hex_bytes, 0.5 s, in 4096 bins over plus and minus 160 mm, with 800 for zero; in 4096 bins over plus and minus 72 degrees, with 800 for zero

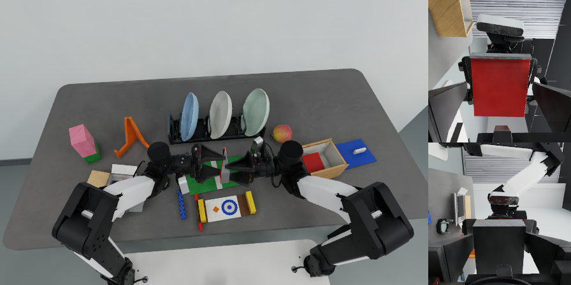R 39 659 330, -99 0 -11, 0 -100 0, 70. L 18 660 353, 100 0 -4, 0 -100 2, 85. Camera 878, 0 83 55, 100 1 0

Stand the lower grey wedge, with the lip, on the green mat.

80080080080080080061E8087FB8067F88018015FB
